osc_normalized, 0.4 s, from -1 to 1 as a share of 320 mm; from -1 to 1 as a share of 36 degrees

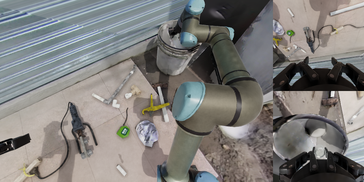R 798 -524 286, 44 -16 -88, 33 94 0, 39. L 370 337 413, 46 1 -89, 0 100 1, 88. Camera 162 -28 899, 46 -16 -87, -33 -95 0

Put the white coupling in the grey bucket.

[-0.002, 0.013, 0.049, 0.002, -0.013, 0.000, -0.81, 0.000, 0.000, 0.000, 0.000, 0.000, 0.000, -1.00]
